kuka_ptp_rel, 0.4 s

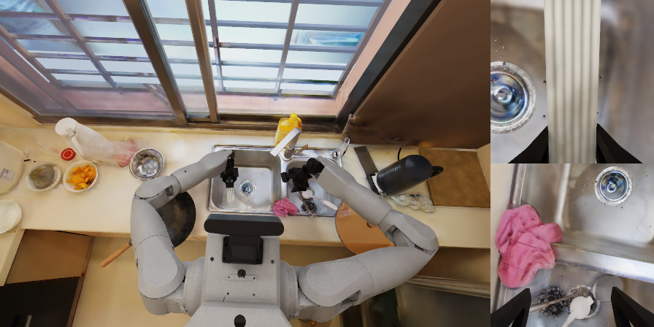R joints -54 -69 77 112 -12 -25 67, 434 -233 118, -15 35 -93, 98 19 -8, 69. L joints 52 30 -87 -74 -19 -39 78, 493 90 -79, -37 -2 -93, -12 99 3, 36. Camera 76 2 1281, 37 0 -93, 4 -100 1

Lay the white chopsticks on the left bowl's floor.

R: GRIP(69.8)
L: PTP_REL {A1 -2.97, A2 -4.70, A3 -0.87, A4 10.03, A5 -4.87, A6 -4.63, A7 -5.72}
L: GRIP(32.1)
